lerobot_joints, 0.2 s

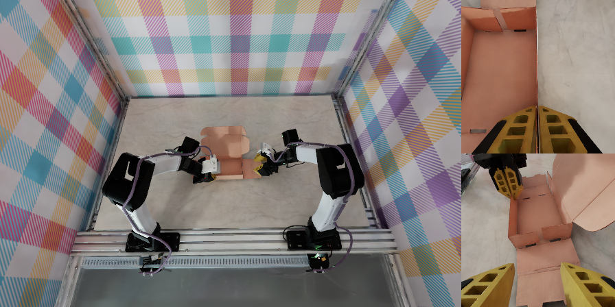R joints 11 104 50 -16 -56 -57, 304 -106 59, 3 85 -52, 98 -12 -14, 47. L joints -24 100 48 -19 37 59, 264 79 32, -1 -65 -76, -100 -1 2, 1. Camera -162 0 963, 50 0 -86, -1 -100 -1
{"right_j1.pos": 11.1, "right_j2.pos": 104.2, "right_j3.pos": 50.4, "right_j4.pos": -16.0, "right_j5.pos": -56.1, "right_j6.pos": -57.3, "right_grip.pos": 50, "left_j1.pos": -23.8, "left_j2.pos": 99.9, "left_j3.pos": 48.4, "left_j4.pos": -19.2, "left_j5.pos": 36.8, "left_j6.pos": 58.7, "left_grip.pos": 1}

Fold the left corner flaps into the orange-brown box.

{"right_j1.pos": 9.8, "right_j2.pos": 100.3, "right_j3.pos": 43.3, "right_j4.pos": -3.4, "right_j5.pos": -54.6, "right_j6.pos": -36.7, "right_grip.pos": 50, "left_j1.pos": -23.0, "left_j2.pos": 100.0, "left_j3.pos": 47.5, "left_j4.pos": -18.0, "left_j5.pos": 38.2, "left_j6.pos": 59.2, "left_grip.pos": 0}
